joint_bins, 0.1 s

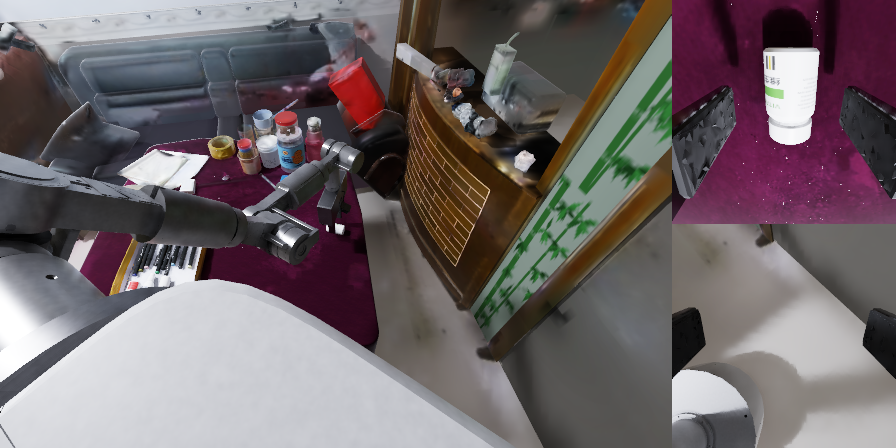R joints 90 -81 -85 -108 10 83 -1, 361 -369 52, 43 1 -90, -2 -100 -1, 94. L joints -130 -94 88 -46 5 83 71, 640 453 48, 8 1 -100, -95 -30 -7, 60. Torso joints 343. Base. Head 34 49. Camera 50 36 870, 54 38 -75, 57 -82 -1

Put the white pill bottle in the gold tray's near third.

128 128 128 128 128 128 128 254 128 128 128 133 128 124 128 158 128 128 128 128 128 128
